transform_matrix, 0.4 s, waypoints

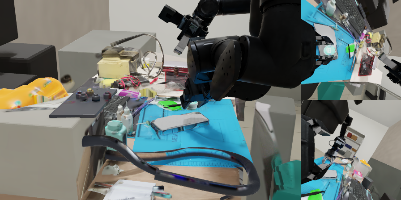R 232 -204 224, 0 100 0, 50 0 -86, 93. L 189 -49 71, 35 -61 -71, -87 -49 0, 37. Camera 56 1077 524, 21 -91 -37, -98 -22 0
right matrix: 0.864 0.504 0.005 0.232 -0.005 0.000 1.000 -0.204 0.504 -0.864 0.003 0.224; gripper: 0.093
left matrix: 0.344 -0.873 0.346 0.189 -0.620 -0.488 -0.614 -0.049 0.705 -0.003 -0.709 0.071; gripper: 0.037

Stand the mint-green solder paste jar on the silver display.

right matrix: 0.864 0.504 0.004 0.232 -0.005 0.000 1.000 -0.204 0.503 -0.864 0.003 0.224; gripper: 0.094
left matrix: 0.334 -0.884 0.327 0.182 -0.629 -0.468 -0.620 -0.056 0.701 0.001 -0.713 0.040; gripper: 0.026
